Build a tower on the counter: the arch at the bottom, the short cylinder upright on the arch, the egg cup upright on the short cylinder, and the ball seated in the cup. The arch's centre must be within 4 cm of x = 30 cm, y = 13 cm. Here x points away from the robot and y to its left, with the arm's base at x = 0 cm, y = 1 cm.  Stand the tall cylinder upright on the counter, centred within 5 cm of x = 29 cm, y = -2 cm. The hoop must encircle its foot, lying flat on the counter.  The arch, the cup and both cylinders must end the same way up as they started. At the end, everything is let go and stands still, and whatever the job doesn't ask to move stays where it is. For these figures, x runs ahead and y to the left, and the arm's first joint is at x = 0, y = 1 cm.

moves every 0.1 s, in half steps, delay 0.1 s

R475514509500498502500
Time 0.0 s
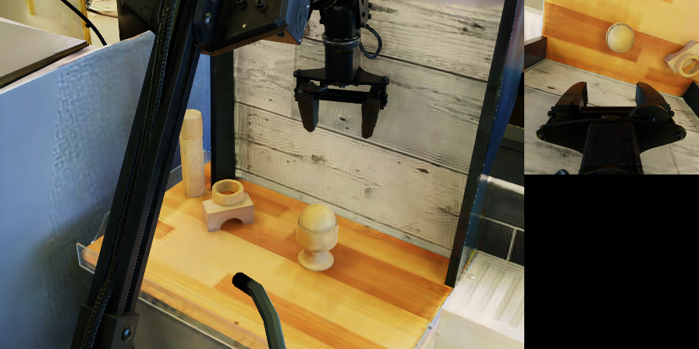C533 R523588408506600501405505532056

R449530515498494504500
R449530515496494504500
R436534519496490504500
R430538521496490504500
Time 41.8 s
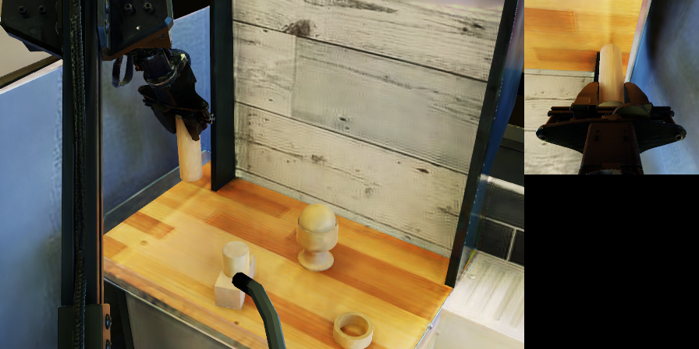C533 R478602434522590537414500550030

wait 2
R511486489496500502490
R522472478494500503490
R531462467496500502490
R538462458498498502490
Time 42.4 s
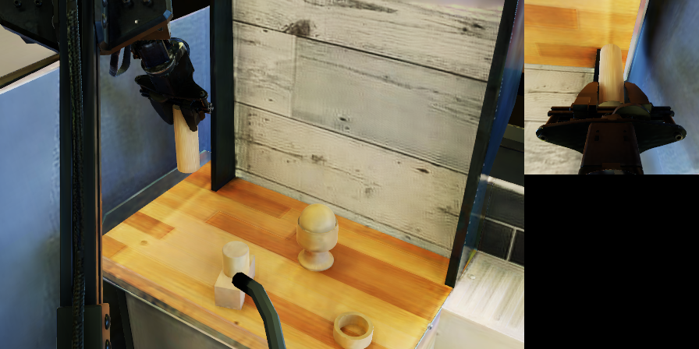C533 R478597432520591537412500548030

R549474447496498502490
R554482438496500502490
R554488436496500504490
R554492436496500502490
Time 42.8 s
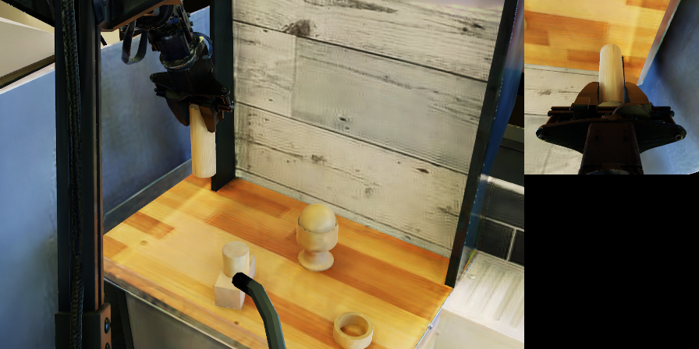C533 R485593421518592534410501544029

R554494436496500502490
R553498434494500503490
R540498458
R540502458498504502490
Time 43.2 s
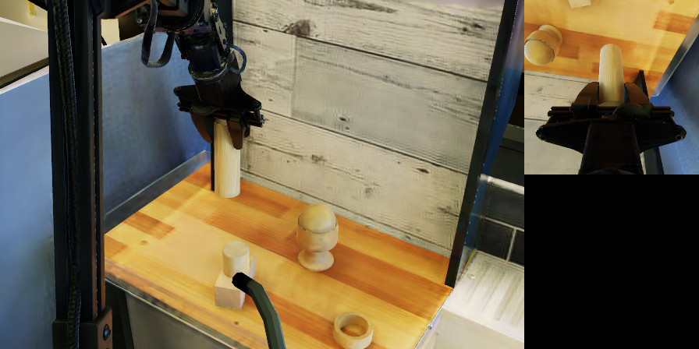C533 R493592410515594531409501542029

R541508446496498502490
R549508433494500503490
R540502458
R540504458498504502490
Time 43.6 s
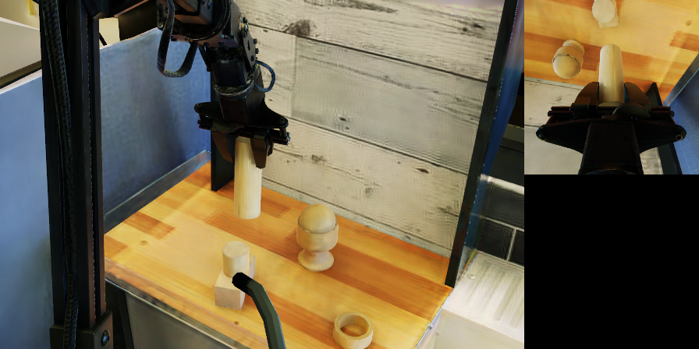C533 R499592400513595528408501539029

R542510443496498502490
R549512431494500503490
R540506456
R540508458498506502490
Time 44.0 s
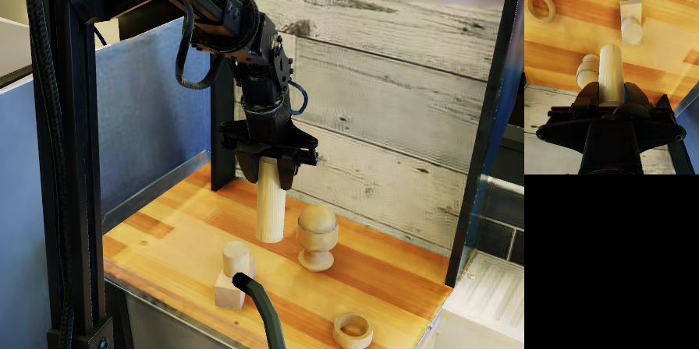C533 R505593391511596526407501536029

R543512445496500502490
R551516430494502503490
R539508454
R540510456496506500490
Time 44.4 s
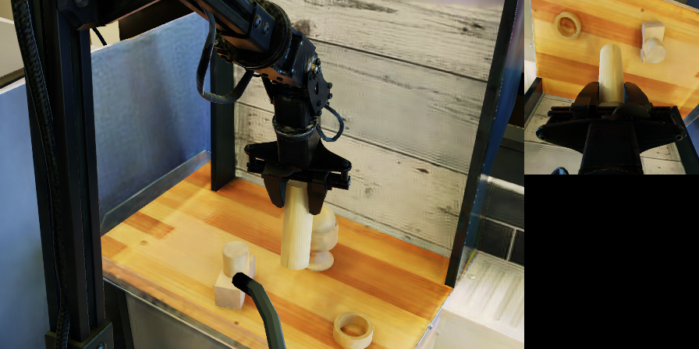C533 R512595382509597524406501534029

R543516447496500502490
R548520437494502503490
R539514454496506502490
R532520464496506502490
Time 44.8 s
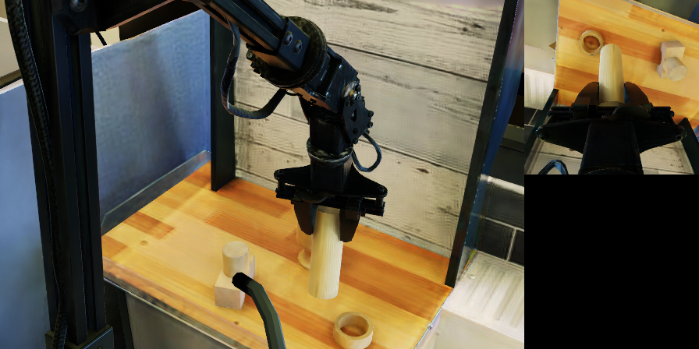C533 R518597374508597521405501531029

R529526469494502503490
R525532469494504505490
R519528474494506505490
R513526489496504502490
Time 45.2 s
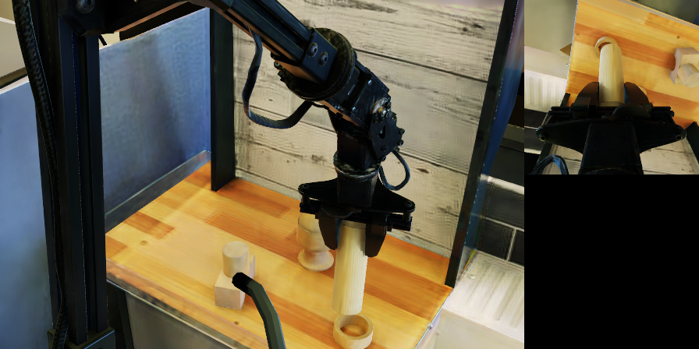C533 R523598370508598521405501531029

R508524501
R505524506498500502490
R505522506
R505518510
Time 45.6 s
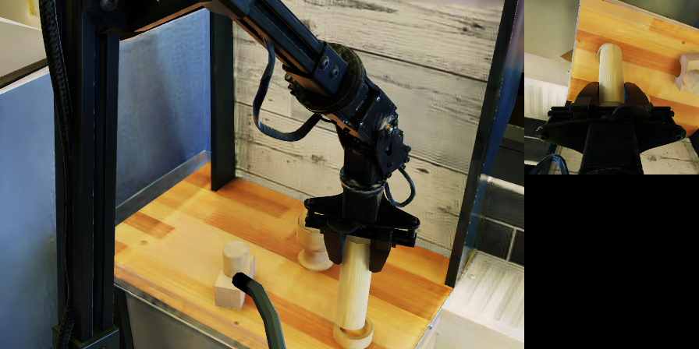C533 R524602370506598519405500531029

R505516512500498500490
R505516508
R502512504
R500510502
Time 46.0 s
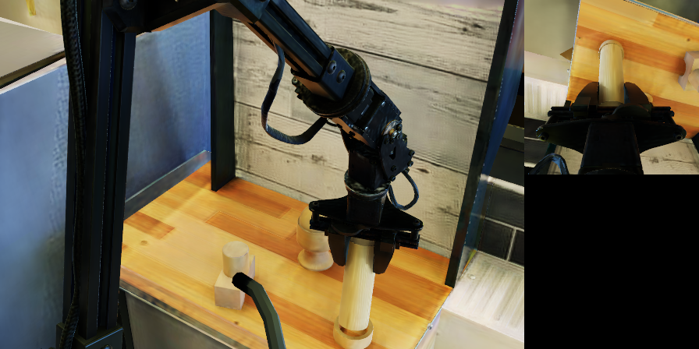C533 R525603371506598519405500531029

R500508500
R500508500
R502508500
R500508500
R500506500
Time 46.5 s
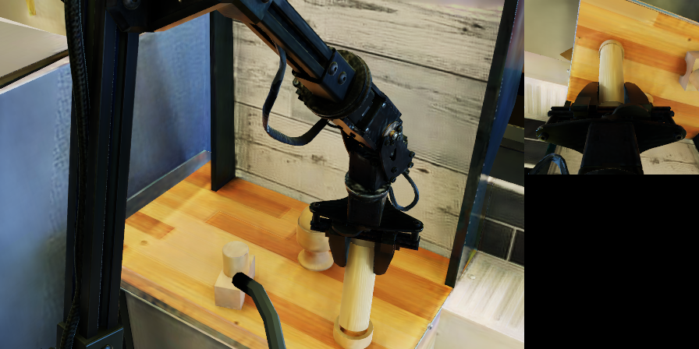C533 R525604371506598519405500531029

hold
hold
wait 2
R502504504
R500508504500500502490
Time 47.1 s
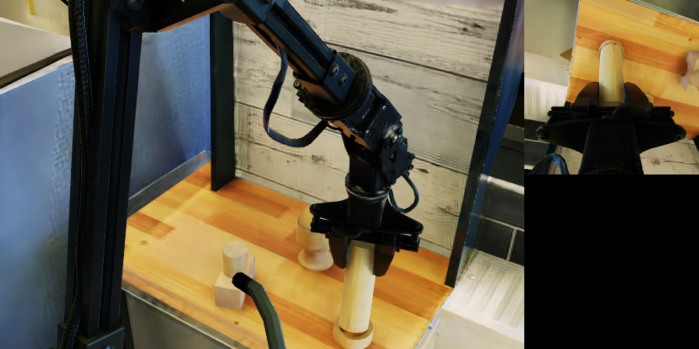C533 R525605371506598519405500531029

R501508508
R503508508
R503508510
R501508510
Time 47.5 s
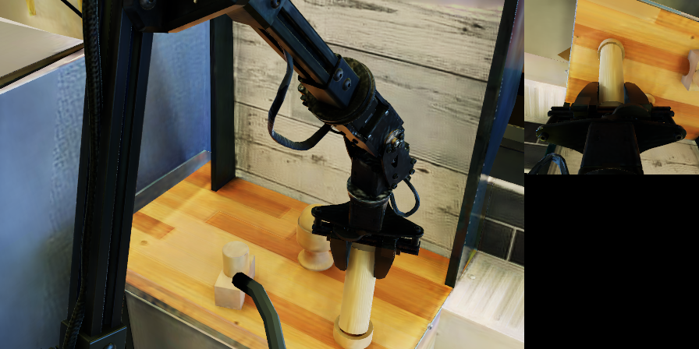C533 R526606372506598519405499532029

R502504502506500497490
R502500496508502497490
R501500488514504495490
R496506482519502494490
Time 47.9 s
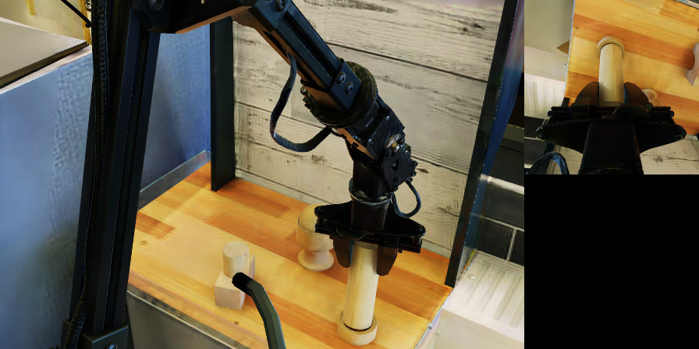C533 R527607374508597524405500531029

R496506480519502494490
R498506478517504494490
R498504480514504495490
R500506484506504499490
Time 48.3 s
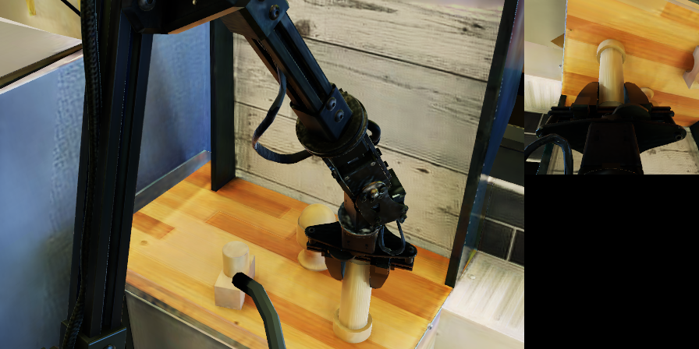C533 R525609372511592537405499530029

R501508488504502500490
R499512486
R497512486
R497506490
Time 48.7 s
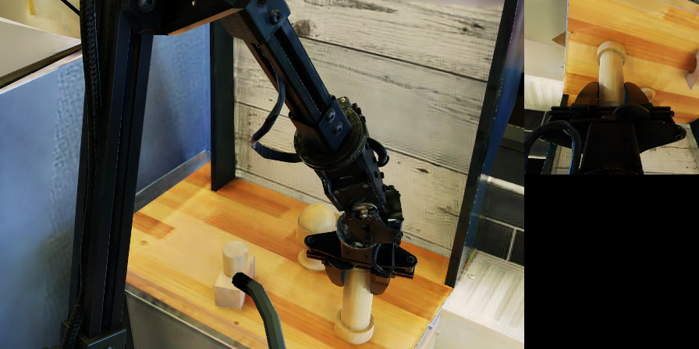C533 R525610371513590541405500531029

R499504492
R499502492
R497502492
R497504492
R499502494
R499502494
R499502494
hold
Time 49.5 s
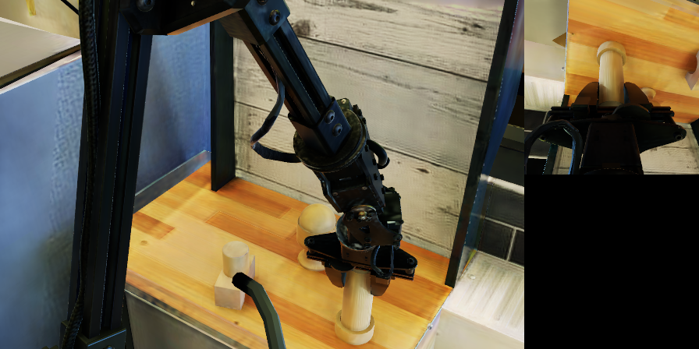C533 R525610371514590541405500531029

hold
hold
R498500500502500500520
R500500498502500500520
R502500502500500500513
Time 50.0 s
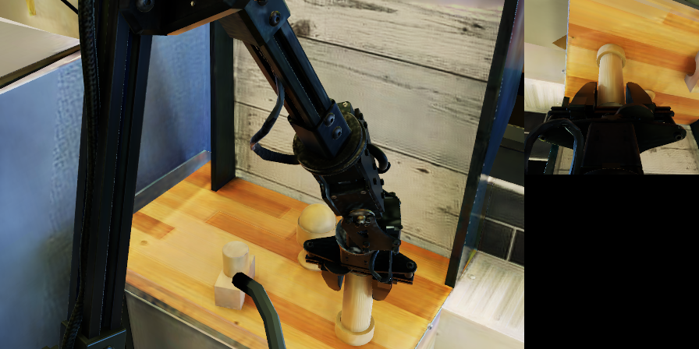C533 R525610370513590541405499532041

R503498506
R501498506
R498500504
R500498504
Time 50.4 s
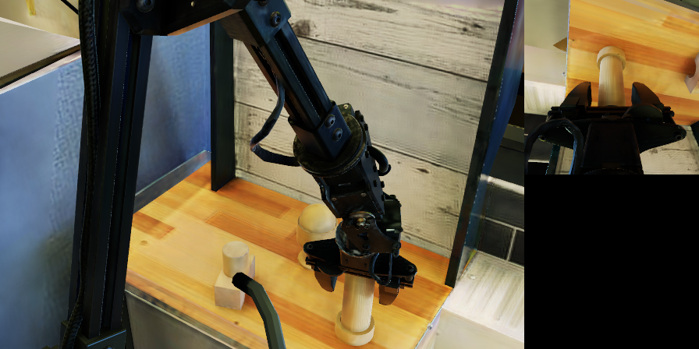C533 R525611370513590541405499532048

R503466506502498498500
R505432508
R500430516500496498500
R499436526498496496500
R488462535486498501508
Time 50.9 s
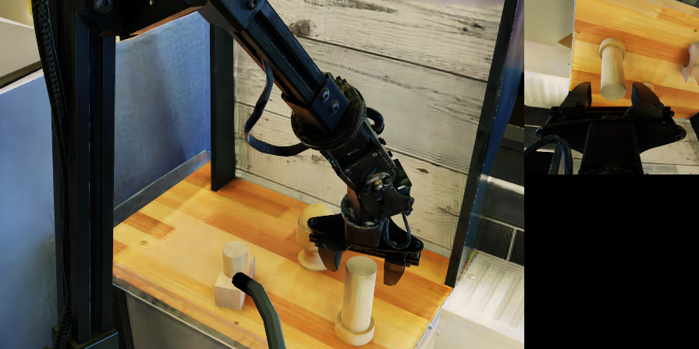C533 R526603369512592537406499534048

R481474552482496504508
R475484569479494506505
R472492577477496508500
R473500567481494506500
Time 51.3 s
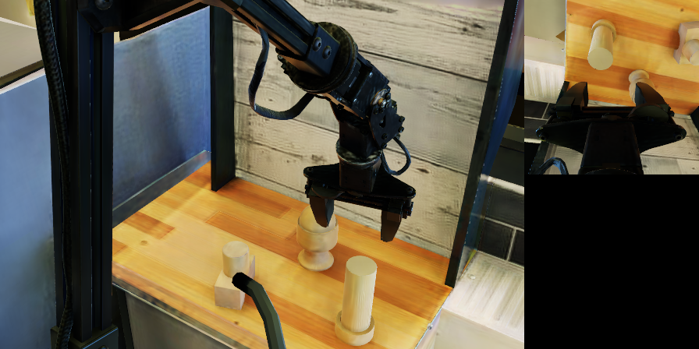C533 R524597379509596525407500536055

R473508565479494506500
R475508565477496506500
R476510561481496506500
R477518547483496506500
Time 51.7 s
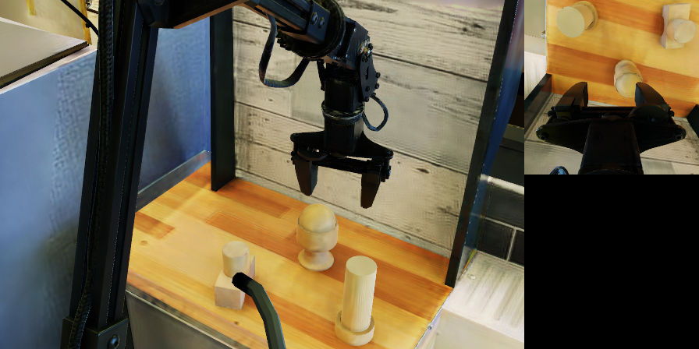C533 R521597391504599511406500535055

R482522536486498503500
R487520530488498503500
R488510519492498503500
R493512511
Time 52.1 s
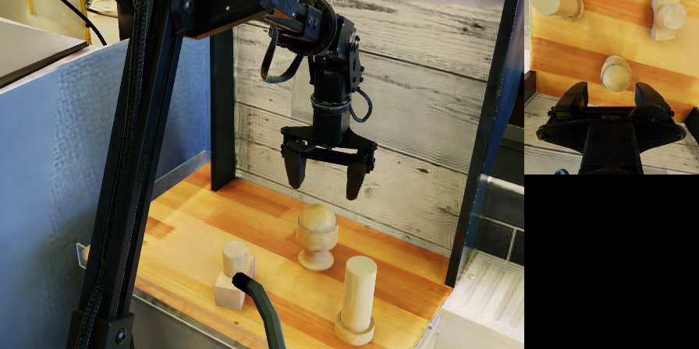C533 R518600397501600502406500535055

R497514506
R497516506
R497516506
R499514510
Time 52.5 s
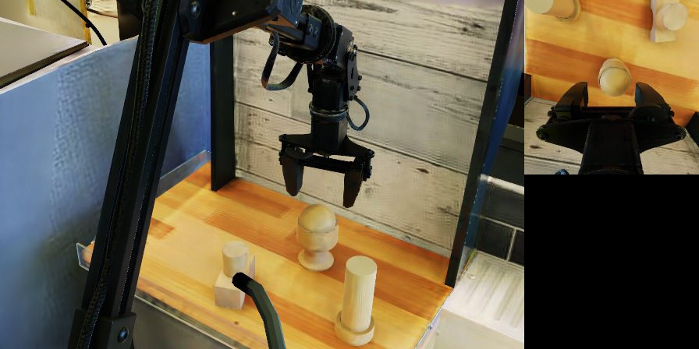C533 R518603397500600500406500535055

R497512508
R497508508
R497504506
R497502506
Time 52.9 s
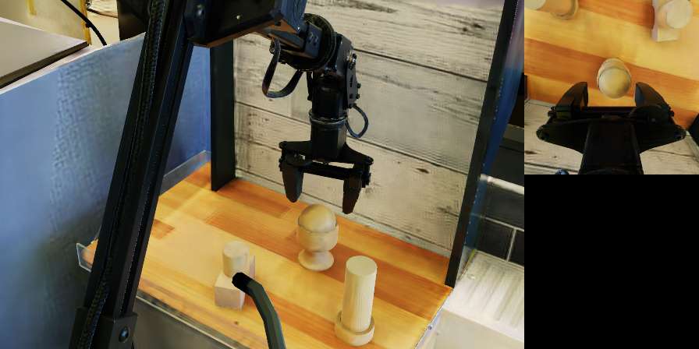C533 R518606398500600500406500535055

R499498506
R499498506
R499498506
R496498504
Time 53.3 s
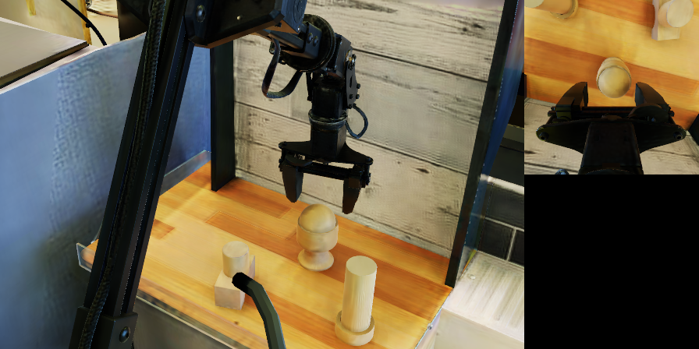C533 R518606398500600500406500535055

hold
hold
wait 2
R500520496498500500500
R495540492496500500500
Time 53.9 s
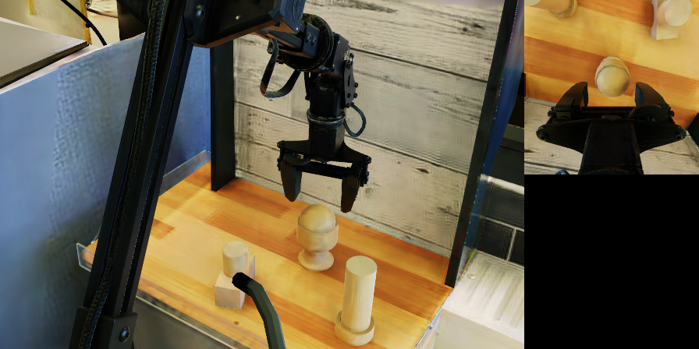C533 R518606399501600501406501534055

R495552492494500503500
R495554492
R493544493
R495532492
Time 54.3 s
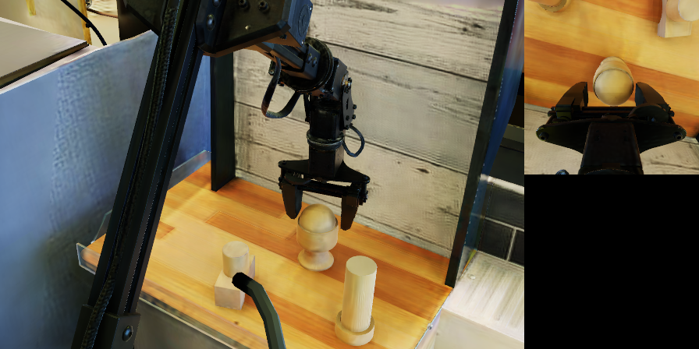C533 R518613400501600501406501535055

R495518492496500502481
R495512492496500502481
R495506494498500502489
R495506494498500502489
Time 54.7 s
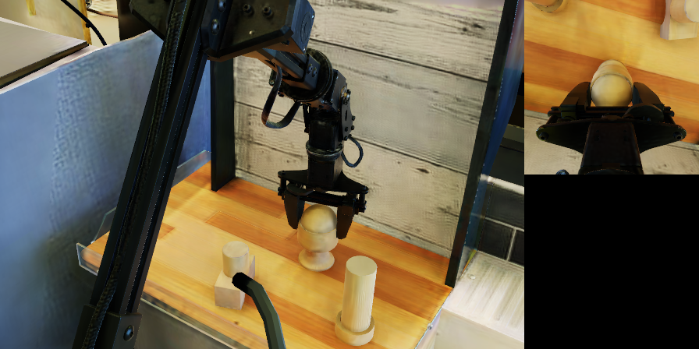C533 R518616400501600500406501535048

R495506492498498500489
R498486496
R498464502500500500490
R504446498
R510436497502504500490
R510448501
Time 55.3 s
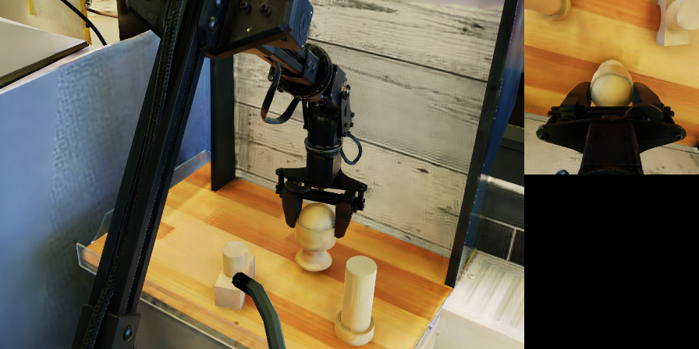C533 R517613398500600497406501534048

R508472501
R506484503
R506484503
R506484503
R504484504
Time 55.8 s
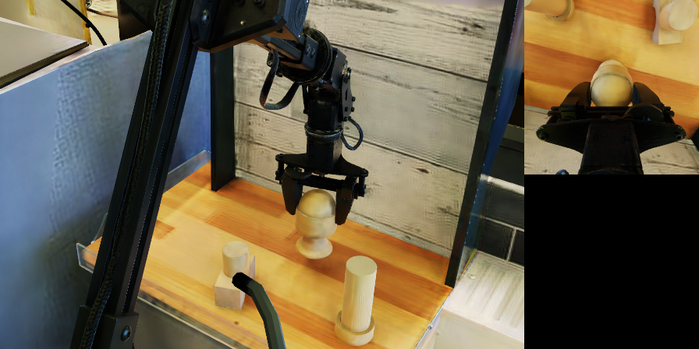C533 R517609398500600498406501534048

R504488502
R504494500
R502496500
R504500500
